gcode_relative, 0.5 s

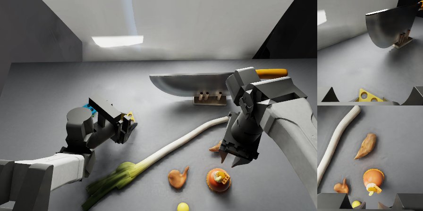R 331 -131 124, 0 0 -100, -37 -93 0, 23. L 477 140 23, 73 -59 -34, -62 -78 3, 41. Camera 142 32 736, 49 2 -87, 5 -100 0

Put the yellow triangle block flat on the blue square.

T1 G91 G1 X0.0 Y0.0 Z0.0 A0.0 B0.0 C0.0 S22.6
T2 G91 G1 X-13.3 Y73.7 Z16.2 A0.0 B-0.6 C0.1 S0.0
